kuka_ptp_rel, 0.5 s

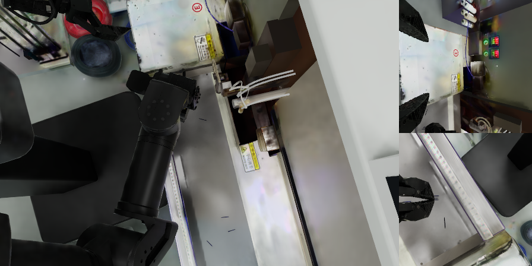R joints -21 -20 62 -92 65 7 82, 305 -34 17, 1 0 -100, 63 78 1, 0. L joints 60 9 5 -145 5 25 -5, 268 219 179, 81 -14 -57, -17 -99 1, 95. Camera 280 -243 887, 6 15 -99, 94 -34 0

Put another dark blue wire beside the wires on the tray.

R: PTP_REL {A1 -0.40, A2 0.01, A3 0.24, A4 0.28, A5 -0.36, A6 0.16, A7 -0.12}
R: GRIP(13.4)
